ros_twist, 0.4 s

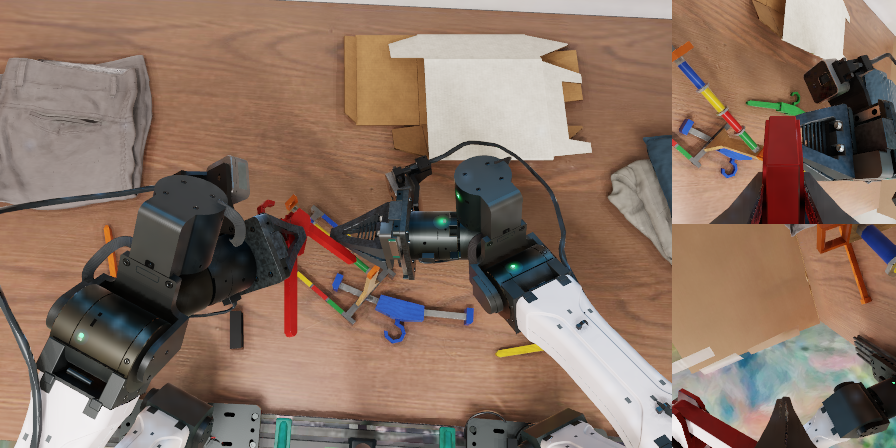R 241 48 249, 1 97 -24, -31 -23 -92, 0. L 215 100 316, 49 -54 -68, 13 -73 67, 16. Camera 48 39 921, 29 2 -96, 6 -100 0

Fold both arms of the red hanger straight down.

right_twist: {linear: {x: -0.020, y: -0.002, z: 0.005}, angular: {x: 0.00, y: 0.00, z: -0.02}}
right_gripper: {position: 0.000}
left_twist: {linear: {x: -0.002, y: -0.003, z: 0.000}, angular: {x: 0.00, y: 0.00, z: 0.00}}
left_gripper: {position: 0.000}
